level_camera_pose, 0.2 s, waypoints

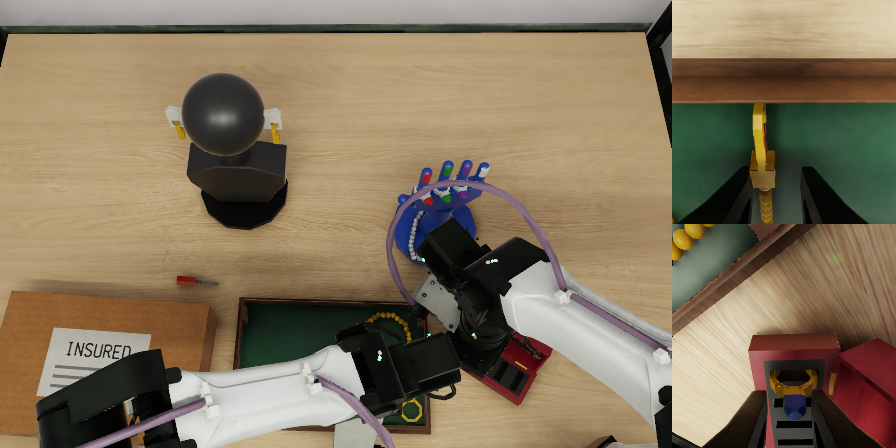R 190 825 180, 9 99 -7, 59 1 81, 24. L 33 843 130, -2 99 14, -100 -2 3, 27. Camera 871, 1 92 40, 100 -1 0
R548706295509599493559501581024 L508711283498599514400498503027

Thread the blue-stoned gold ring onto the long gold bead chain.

R548707296509599493558500581024 L509711282499599514400499501026
